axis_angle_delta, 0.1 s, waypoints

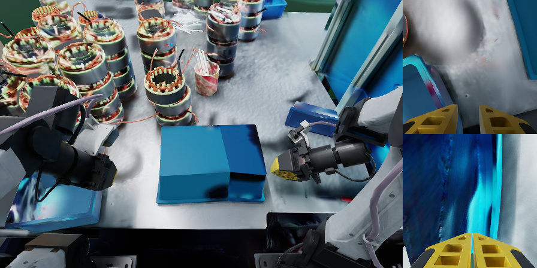R 219 -198 60, 9 82 -57, -6 -56 -82, 0. L 179 201 109, 32 -14 -94, -28 -96 5, 17. Camera -81 -1 569, 63 -2 -77, -2 -100 1

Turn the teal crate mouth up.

right position: 0.0 0.1 0.1; rotation: 0.05 0.98 0.20 0.5
left position: 1.9 -4.0 0.0; rotation: -0.03 -0.30 -0.95 35.1; gripper: 0.1
